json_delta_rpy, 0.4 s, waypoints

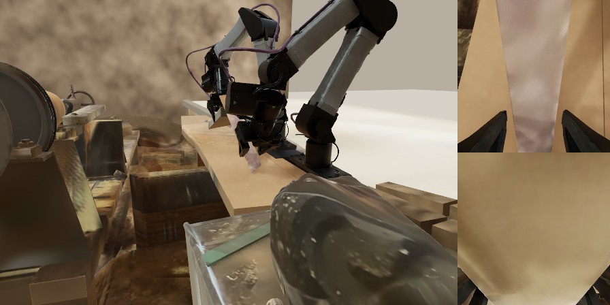R 149 -302 108, 2 45 -89, -100 8 2, 75. L 144 43 63, 8 -59 -80, -99 -12 -1, 49. Camera 356 782 263, -19 -95 -25, -98 20 -1

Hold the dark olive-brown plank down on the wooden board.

{"right": {"position": {"x": -1.2, "y": 2.1, "z": 1.8}, "rotation": {"roll": 0.7, "pitch": -0.1, "yaw": 0.7}, "grip": 0.38}, "left": {"position": {"x": 0.4, "y": 2.6, "z": -0.5}, "rotation": {"roll": 1.0, "pitch": -0.3, "yaw": 0.3}, "grip": 0.56}}
